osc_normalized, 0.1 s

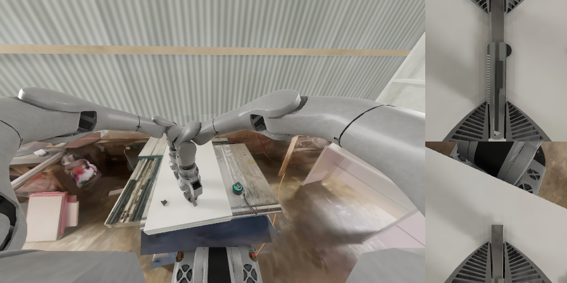R 252 127 79, 0 0 -100, -53 85 0, 18. L 378 203 76, 0 -1 -100, -52 86 0, 23. Base. Camera -114 24 674, 84 0 -55, 0 -100 0

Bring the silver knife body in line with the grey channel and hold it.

[0.000, 0.000, 0.000, 0.000, 0.000, 0.000, 0.80, 0.000, 0.000, 0.000, 0.000, 0.000, 0.000, 0.73, 0.000, 0.000, 0.000]
